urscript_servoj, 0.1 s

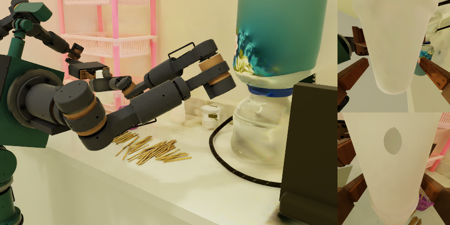R joints -129 -59 -35 134 -22 -33 -52, 373 -23 225, 43 88 -21, 90 -43 0, 60. L joints 122 -125 -57 -81 58 117 -58, 376 -8 256, -17 -98 -9, 99 -17 -1, 72. Camera -438 -1005 507, 74 59 -31, 62 -78 0
servoj([-2.2590, -1.0314, -0.6153, 2.3319, -0.3785, -0.5789, -0.9153]) # right
rq_move(42) # right
servoj([2.1349, -2.1841, -1.0000, -1.4214, 1.0041, 2.0347, -1.0101]) # left
rq_move(0) # left

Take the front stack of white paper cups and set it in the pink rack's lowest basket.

rq_move(51) # right
servoj([2.1358, -2.1864, -1.0042, -1.4128, 1.0031, 2.0307, -1.0131]) # left
